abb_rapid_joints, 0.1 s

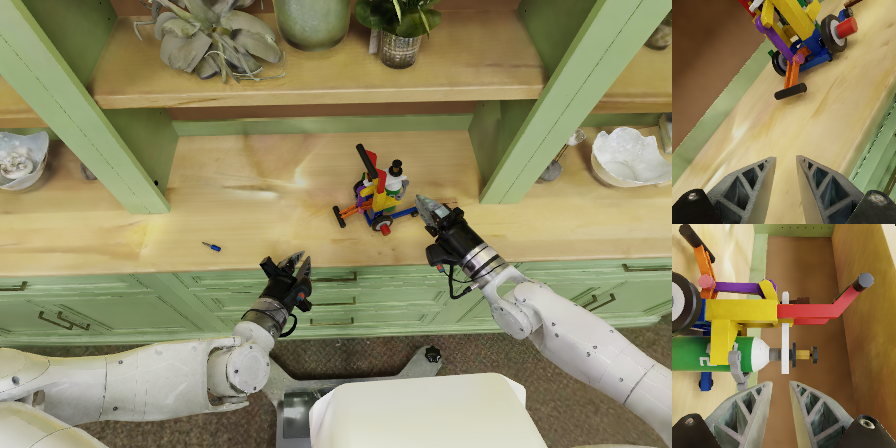R joints -84 -28 46 -100 -38 0 -25, 527 -161 130, 85 53 0, 0 1 100, 17. L joints 20 -26 39 -123 -32 11 49, 436 113 48, 86 -37 -35, -51 -55 -66, 15. Camera 85 53 809, 50 -2 -87, -5 -100 0
T_ROB_R: MoveAbsJ [-83.9,-28.1,46.3,-100.4,-38.0,0.4,-25.1], vmax, fine, tool0;
T_ROB_R: g_MoveTo 16.6;
T_ROB_L: MoveAbsJ [20.0,-26.0,38.6,-123.2,-32.0,10.8,49.3], vmax, fine, tool0;
T_ROB_L: g_MoveTo 15.1;

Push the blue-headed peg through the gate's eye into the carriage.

T_ROB_R: MoveAbsJ [-86.4,-21.8,48.4,-109.4,-33.5,3.4,-22.6], vmax, fine, tool0;
T_ROB_R: g_MoveTo 30.5;
T_ROB_L: MoveAbsJ [21.2,-34.4,32.4,-124.0,-44.7,19.3,54.5], vmax, fine, tool0;
T_ROB_L: g_MoveTo 15.3;
